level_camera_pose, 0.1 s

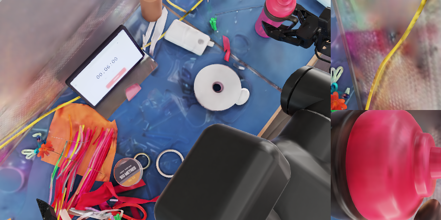R 326 1122 496, -75 34 57, 61 -1 79, 75. L -377 1017 -89, -47 56 68, 82 0 57, 103. Camera 1214, 0 99 17, 100 0 0
R581781374425534557561499579075 L406754228453556568582500557103

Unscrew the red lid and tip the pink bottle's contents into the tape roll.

R581780374425534557561499580055
